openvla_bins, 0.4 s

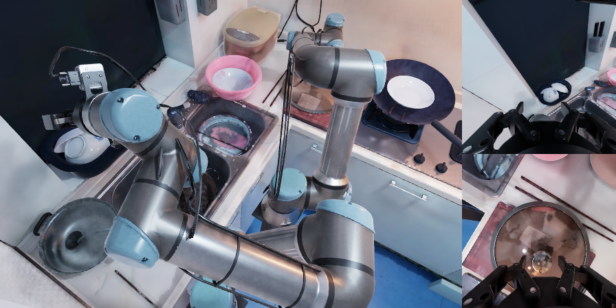R 418 -362 1477, 0 56 83, 1 -83 56, 75. L -327 -82 663, -63 -9 77, 77 -24 59, 88. Camera 1315, 0 -56 -83

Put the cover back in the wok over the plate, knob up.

128 128 128 127 128 128 100 128 128 128 128 128 128 255
